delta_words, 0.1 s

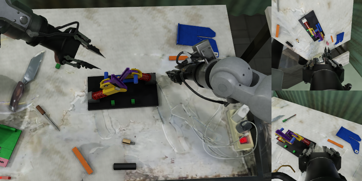R 121 863 399, -36 83 44, 83 7 55, 38. L -94 670 333, 67 74 -4, 37 -28 89, 31. Camera 996, 0 94 35, 100 0 0

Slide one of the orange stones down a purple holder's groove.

R right 33 down 9 away 32 tipnear 1 ccw 12 tipright 12 open 1 L left 5 up 10 near 4 tipaway 2 cw 2 tipright 2 open 1
